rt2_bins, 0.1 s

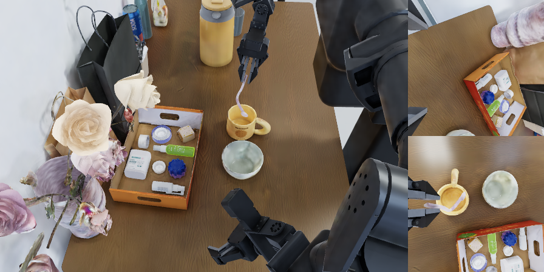R 209 -106 214, 14 29 -95, 98 -20 9, 14. L 263 359 151, 58 -40 -71, -57 -82 0, 106. Camera 275 698 950, 5 -61 -79, -100 -7 -1

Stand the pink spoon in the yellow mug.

0 128 126 128 127 128 128 255 128 128 128 128 128 128 3
